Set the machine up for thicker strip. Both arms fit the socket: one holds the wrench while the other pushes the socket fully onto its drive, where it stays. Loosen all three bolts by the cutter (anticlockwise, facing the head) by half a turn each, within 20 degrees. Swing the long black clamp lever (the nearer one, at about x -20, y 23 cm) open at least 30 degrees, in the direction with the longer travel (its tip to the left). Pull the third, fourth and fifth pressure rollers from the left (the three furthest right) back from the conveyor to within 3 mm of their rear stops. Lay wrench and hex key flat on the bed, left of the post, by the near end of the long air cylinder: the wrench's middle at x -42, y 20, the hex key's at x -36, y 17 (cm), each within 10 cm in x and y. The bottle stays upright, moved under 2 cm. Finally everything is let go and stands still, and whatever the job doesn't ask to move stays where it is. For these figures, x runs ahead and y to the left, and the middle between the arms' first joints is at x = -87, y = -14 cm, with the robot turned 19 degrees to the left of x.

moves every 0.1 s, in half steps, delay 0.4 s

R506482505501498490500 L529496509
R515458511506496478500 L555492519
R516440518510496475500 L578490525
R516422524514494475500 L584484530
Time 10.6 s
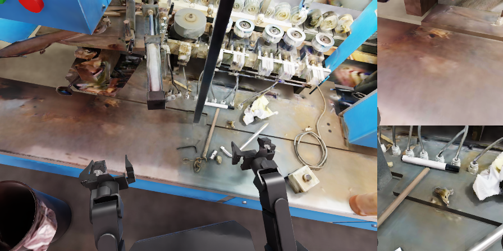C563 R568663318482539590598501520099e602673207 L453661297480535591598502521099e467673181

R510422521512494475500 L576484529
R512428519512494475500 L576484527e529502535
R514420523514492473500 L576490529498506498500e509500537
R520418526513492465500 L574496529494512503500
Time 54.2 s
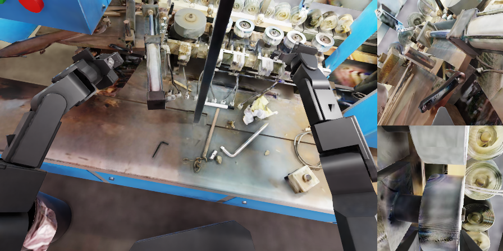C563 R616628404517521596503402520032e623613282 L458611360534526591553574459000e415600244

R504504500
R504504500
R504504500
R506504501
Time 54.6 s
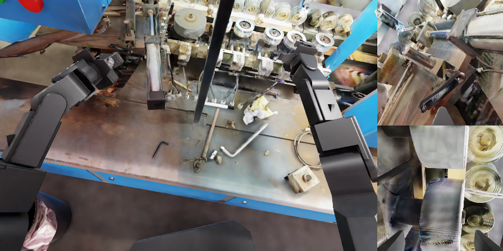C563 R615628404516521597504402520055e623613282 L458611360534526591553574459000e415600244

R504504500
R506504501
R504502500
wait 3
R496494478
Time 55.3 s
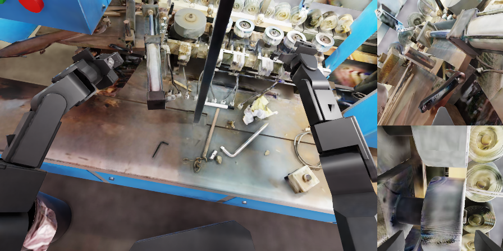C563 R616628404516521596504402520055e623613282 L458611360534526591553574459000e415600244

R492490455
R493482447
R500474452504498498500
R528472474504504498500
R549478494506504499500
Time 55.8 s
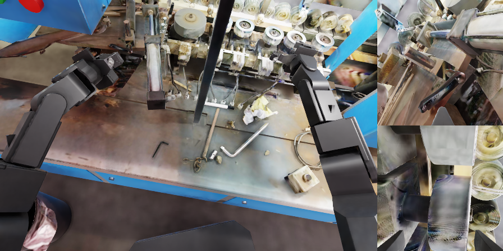C563 R615630402517523596505403522055e624614281 L458611360534526591553574459000e415600244

R548492500502506498500
R566500502500510498500
R574496505500512500500
R572492504500512498500
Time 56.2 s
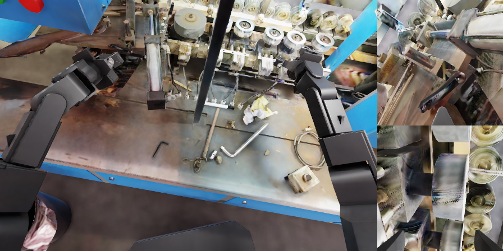C563 R618627395518522596505402522055e631618275 L458611360534526591553574459000e415600244

R574480509502512498500
R567476510504510498500
R562480508502510498500
R547488512502506498500
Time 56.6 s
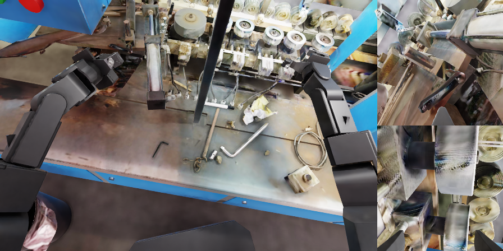C563 R628630395523523595506403522055e633616274 L458611360534526591553574459000e415600244

R532488519
R520490524
R508494527
R494500526
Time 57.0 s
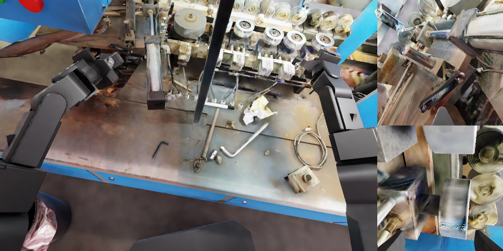C563 R639629397527522594507403521055e634613275 L458611360534526591553574459000e415600244

R495498516
R503494512
R505490516
R500488520
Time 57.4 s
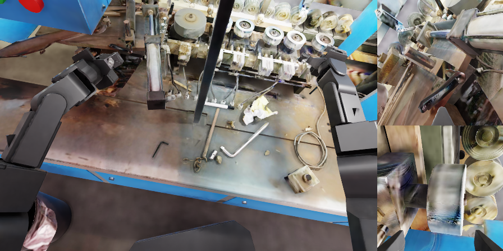C563 R644629400528521594508402520055e631610278 L458611360534526591553574459000e415600244

R496490520
R497496514
R499496508
R498492504
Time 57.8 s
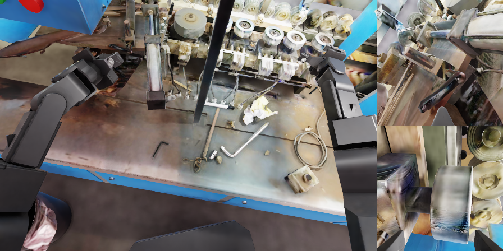C563 R645630403529521593508402520055e628607281 L458611360534526591553574459000e415600244

R495486506
R493482507
R493484505
R491486505
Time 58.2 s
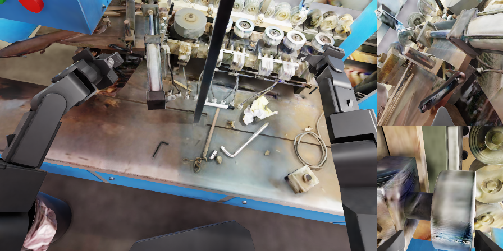C563 R645631404529522593508402520055e625604284 L458611360534526591553574459000e415600244

R492492503
R494496501
R494496503
R494496503
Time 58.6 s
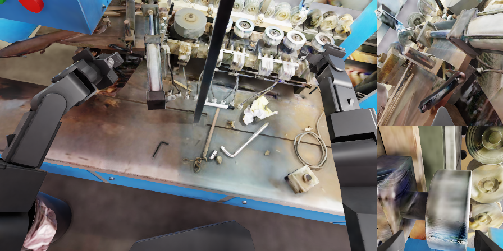C563 R646629404529521593508402520055e624604284 L458611360534526591553574459000e415600244

R498496502
hold
R506500499
R506500499
R506500499
R504500498
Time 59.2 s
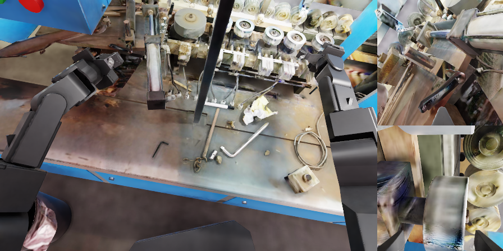C563 R644629405529521593507402520055e624603285 L458611360534526591553574459000e415600244

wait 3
R500502500500502500492
R500502500500502500492
R500500500500500500485
R502498500500500500485
R500500500500500500485
R500502500498500500485
R500504498498500500485
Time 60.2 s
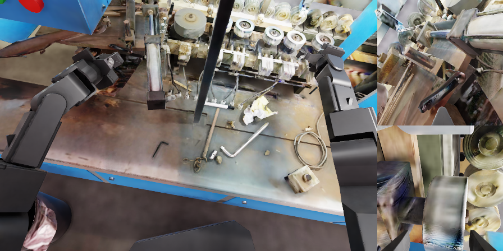C563 R644629405529521593507402520045e624603285 L458611360534526591553574459000e415600244

R500504498498500500492
R500506498498500500492
R496506500498500500492
R496506500
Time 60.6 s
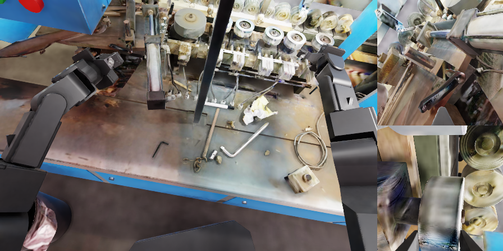C563 R644628405529520594507402519032e624603285 L458611360534526591553574459000e415600244

R498506498
R500506498
R498506500
R498508500
R500506498
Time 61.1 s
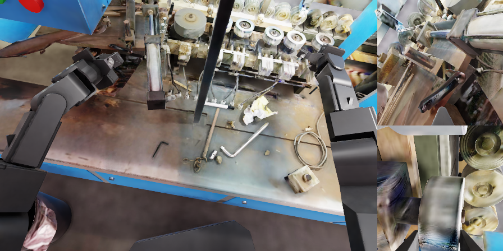C563 R644628405529521593507402519032e624603285 L458611360534526591553574459000e415600244

R502504498
R498506500
R498504500
R500506498
R500504498
R498504500
R496506500
R496506498
R499506494
R495506493
R495506493
R493506491
R493506491
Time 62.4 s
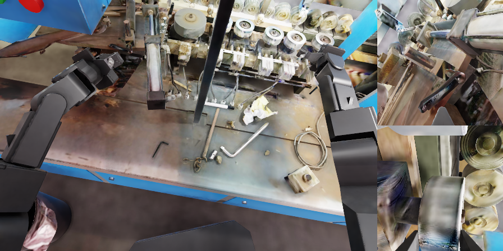C563 R644628405530521593507402520032e624603285 L458611360534526591553574459000e415600244

R493506491
R493506493
R493506491
R493506491
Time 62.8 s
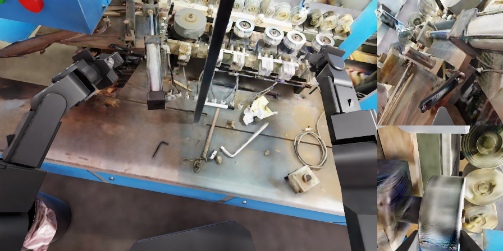C563 R644628404530522593506402521032e626605283 L458611360534526591553574459000e415600244

R493506491
R493506491
R493506491
R493506491
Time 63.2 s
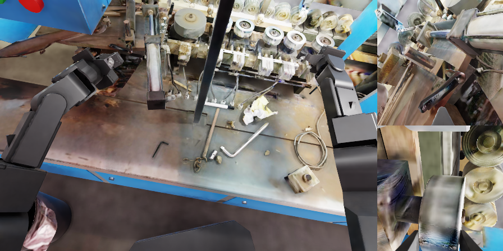C563 R644628403530522593506402521032e628607281 L458611360534526591553574459000e415600244

R493506491
R493506491
R493506491
R493508491
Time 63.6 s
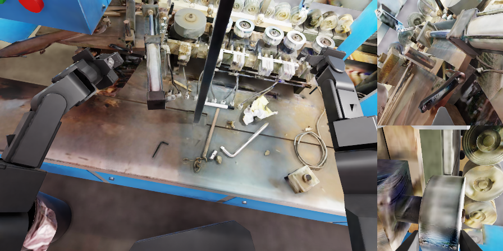C563 R644628402530522593506402521032e629608280 L458611360534526591553574459000e415600244

R493506493
R492506495
R494508495
R494508495
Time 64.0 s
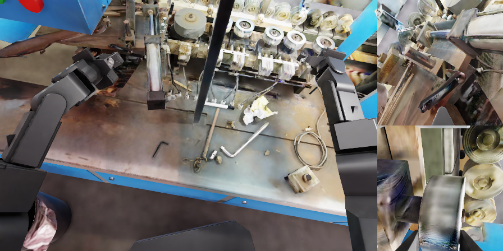C563 R644628400530521593506402521032e631609279 L458611360534526591553574459000e415600244

R494508495
R494508497
R494506497
R494508497
R494508499502498502525
R494506501502498502525
R498508502500500502518
R500504500
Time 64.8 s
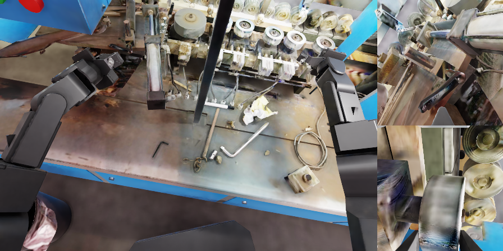C563 R643628400530521593506402520032e631610278 L458611360534526591553574459000e415600244

hold
hold
hold
hold
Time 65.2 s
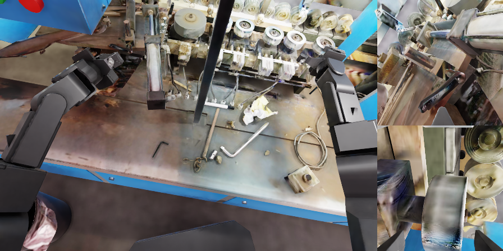C563 R643629400530521593506402521055e631610278 L458611360534526591553574459000e415600243

hold
R495494486 L501500470
R489486471 L503500440
R479478464 L503498418
R481468462504494498500 L495492417
R475462464506492499500 L501488418
R473468465504494498500 L509490424500502498500
R462478456502488498500 L511500425494500495514
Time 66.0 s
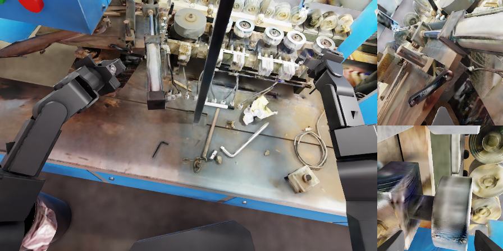C563 R642630397530524592508403522055e634613275 L459613353534527590553574458000e413602239

R449480447502480498500 L513502425493496491506
R464484459502484496500 L509502445495498493505e485516461
R461484460502482498500 L510504453493498493500
R448486455502478500500 L510506455489494489505
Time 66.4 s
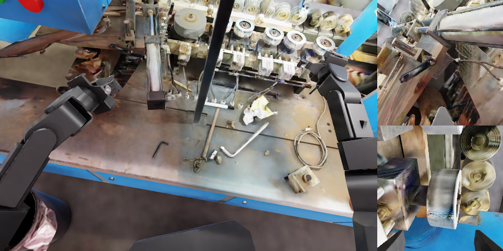C563 R638626390527523593508403522055e640616269 L459613339533528590554572458001e406604228

R456490454502478498500 L512508455491496491505
R452494454500478498500 L510512457489494491507
R446488449500476498500 L510514459487492487506
R452488454500478498500 L511512463489496489500
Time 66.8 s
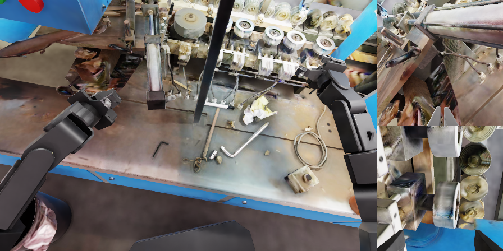C563 R630624381516524596505403523055e646618262 L461616330531532589560566455003e404607222

R458490458500480498500 L511514465487494489506
R459490462502480498500 L506508472489492489506
R463494463502482498500 L510508473491496491500
R471498467500486498500 L506508476491496493500
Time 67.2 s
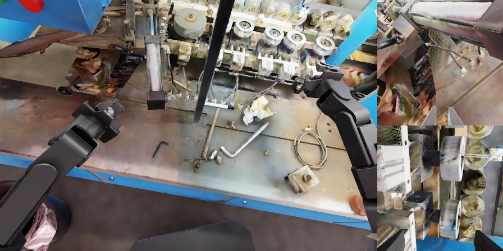C563 R621624372502525597502403525055e651618256 L465620322530538587568556452009e403610219

R480496478500492498500 L501502484494496495500
R489494489 L503502484495496493506
R496494496 L504506482493496491506
R500498496 L508506483495498493500
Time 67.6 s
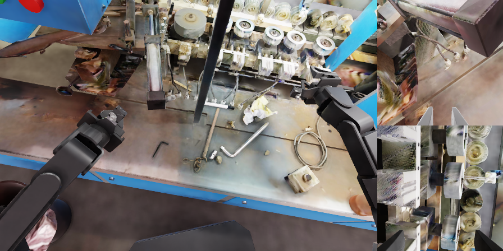C563 R615624366491525596499403525055e654617251 L467623318529544585574547451015e403612217

R500496496 L507504485494498495500
R500496496 L507502487495498493500
L507502487495498493500
L507504487495496493500
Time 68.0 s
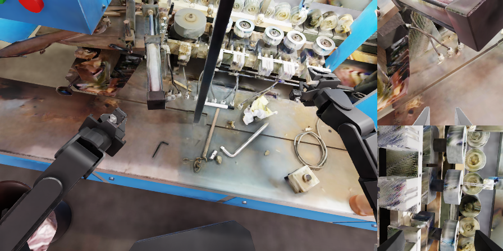C563 R613624364488525596498403525055e655617250 L467625315528547584577541451019e403613216

L507500491
L509496493
L506494497
L506494497
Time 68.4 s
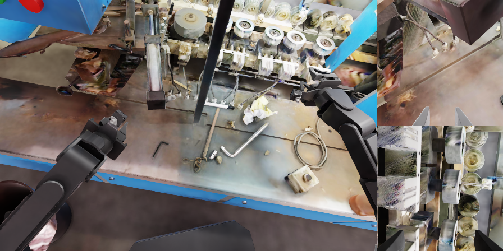C563 R613623364488524596498403524055e655617250 L468627313527550582580536452020e404614216

L506494497
L506494497
L504496498
hold
hold
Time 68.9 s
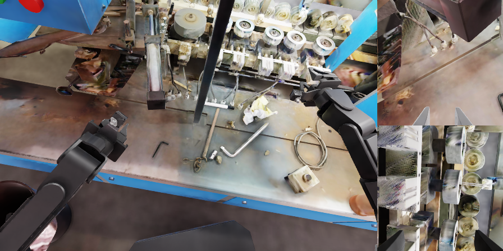C563 R613623364488525596498403524055e655617250 L468627312527550582581535452020e404615215

hold
R491510483495504514500 L514516483489496491506
R485520469488508525500 L525532468480490482506
R477528460486508527500 L540540459478490480508
R474522459487508529500 L544538458476492478506
R469520461489508531494 L549536464480494482507
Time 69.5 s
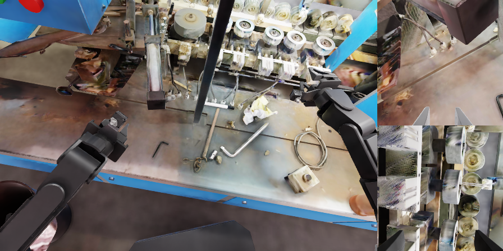C563 R613623363488525596500403525055e655617250 L469627312528551582582532452021e404615215

R467524461489508531494 L551536472485494487500
R471524463489508529494 L564540480489496489500
R471520463490506527500 L568544484493498493500
R478514476492504519500 L555536489494502495500
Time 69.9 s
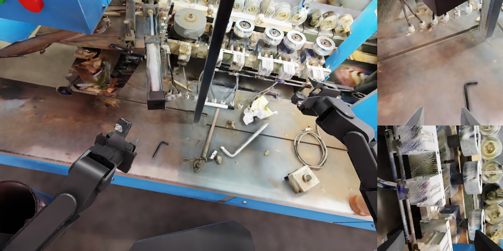C563 R611628356490533594521409535055e656621245 L475635305529560575589512456030e407621216

R480512478494504518500 L553534495
R482514476492506521500 L552536501498498502500e544542524
R478518472490506521500 L564544498e552548527
R478520474490506521495 L568548500
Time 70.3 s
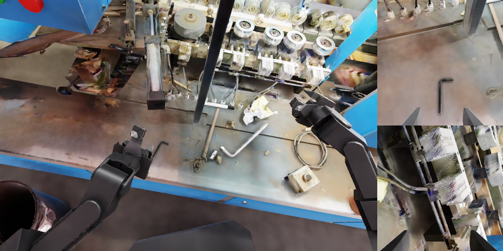C563 R607632348489539591540417540048e654628241 L486642301531563571591501459032e413630220

R478516474492506521495 L553550509496500504500
R480516474492506521500 L553550509494500503500
R478518472492506523500 L559550509491504507500
R479518470492506523500 L561552510489506509500
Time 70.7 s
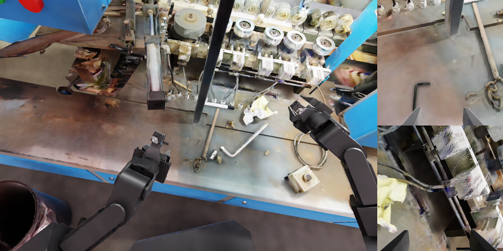C563 R605635343488544589552426543047e653632237 L498647301533562571591500459032e422638224

R478518472492506521500 L553544513491504509500
R478518472490506521495 L551540515489506511500
R479518470490506523495 L553538519487508513500
R482516474492506519500 L546534520489508513500e547502538
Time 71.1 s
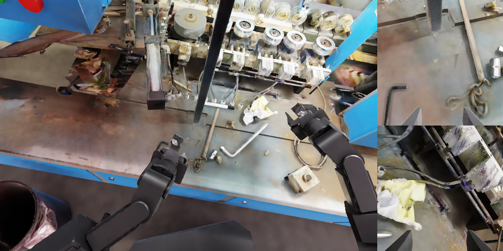C563 R603638338486547587565438544043e651637234 L510655301534566567590499457032e431643230

R480520472490506521500 L551536517487510513500e549500541
R479518470490508525500 L551542519482512516500
R480516474492506521500 L544536520485512515500
R478518472492506521500 L546534522485510515500
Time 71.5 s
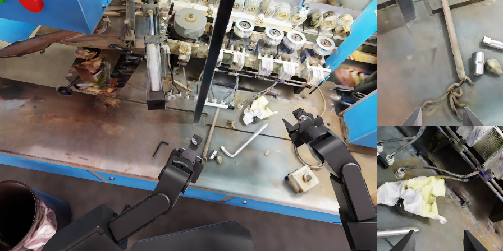C563 R600641332483551584575451545038e649642230 L522662302534573559588498452032e440645237

R483516470490508523500 L543542518482510516500
R480516472490506521500 L541538518487508513500
R480516474492506519494 L524536520491504509500
R482514476492506519494 L510542519493502509500e518484522
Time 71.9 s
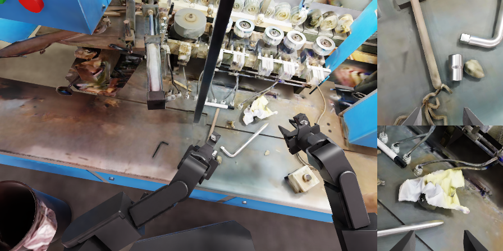C563 R597645327480554582583465543038e646647225 L533667303534581548583499444032e450644245

R482516476492506519500 L504542520495500510500e514482521
R487512483495504514500 L502528518499502508500
R489508485495504514500 L499516512
R489510485495504512500 L493510507
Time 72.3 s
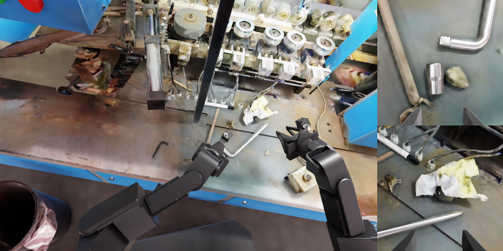C563 R595648322476556579589480541034e642651221 L541673305532586539579498439032e458643250

R487510487495504512500 L493508507
R487510485495502512500 L493506507
R489508487497504512500 L493506507
R491510487495504512500 L495504506
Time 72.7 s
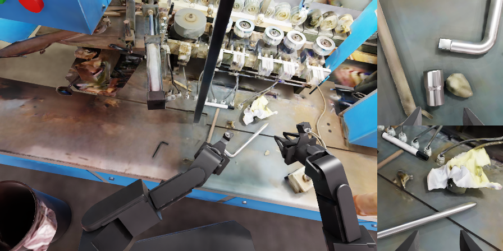C563 R593649318474557578592490539032e640654217 L542677307531588537579498438032e459641252

R489508491495502510500 L498502502e497486512
R494504495 Le497486510
R496502500 L494500503
R494502499 L494502503
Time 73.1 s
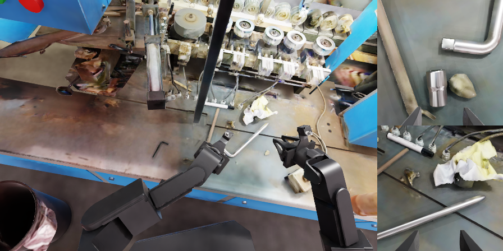C563 R592651316472558576593497537032e638656215 L542677307530588537579499439033e459641253

R494502499 L494502501
R494502499 L494502501
R496502500 L494502501
L494502499
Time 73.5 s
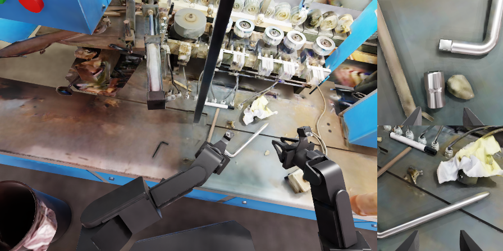C563 R592651315471558576593500536032e637657214 L543677307530588537578499438033e460639254

L496502500
hold
hold
hold
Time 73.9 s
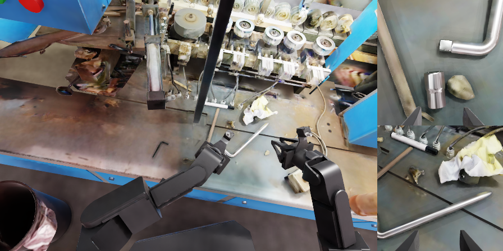C563 R591652315470558576593501536032e636657214 L543677307530588537578499438033e459639254

L498512498496496502500
L494520499494492503500
L496526498493490505500
L502518498496494504500
L508514497498498502491
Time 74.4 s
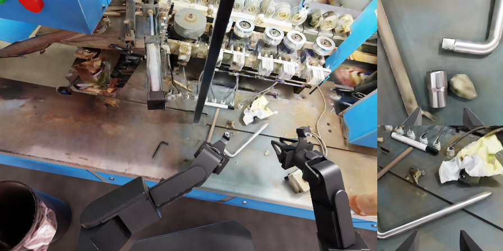C563 R591652315470558576593501536032e636657214 L542678307529588537579500439033e459639254

L513516493496498502491
L513518493496496502494
L513518493496496502500
L513518493496496502500e516498505
